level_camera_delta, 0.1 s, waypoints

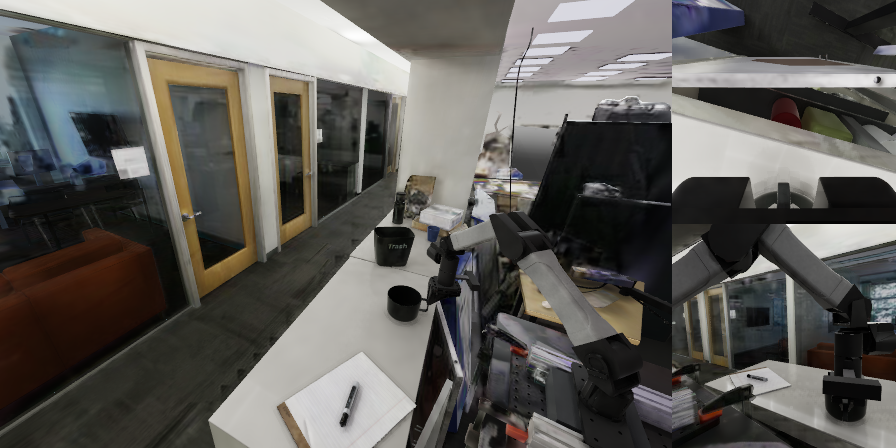R 362 653 810, 0 100 -1, -15 -1 -99, 11. Camera 728, 1 39 92, 100 -2 0

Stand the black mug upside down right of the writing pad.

R499500500500498500493
